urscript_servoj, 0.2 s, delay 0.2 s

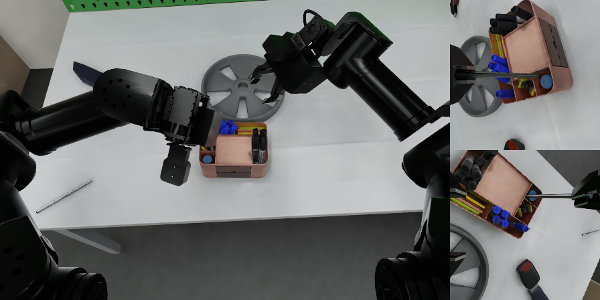R joints -52 -33 53 -80 -4 4 83, 496 -80 220, -14 62 -77, 89 41 17, 59. L joints -65 45 -72 -124 -43 -34 -81, 379 55 243, 47 -18 -86, 37 93 1, 7. Camera -1 -1 857, 46 2 -89, -3 -100 -4
servoj([-0.9084, -0.5719, 0.9197, -1.3963, -0.0739, 0.0688, 1.4424]) # right
rq_move(116) # right
servoj([-1.1315, 0.7772, -1.2618, -2.1614, -0.7590, -0.5921, -1.4198]) # left
rq_move(238) # left

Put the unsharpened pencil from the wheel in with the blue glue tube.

rq_move(112) # right
servoj([-1.1086, 0.7775, -1.2727, -2.1570, -0.7956, -0.5865, -1.4017]) # left
rq_move(255) # left
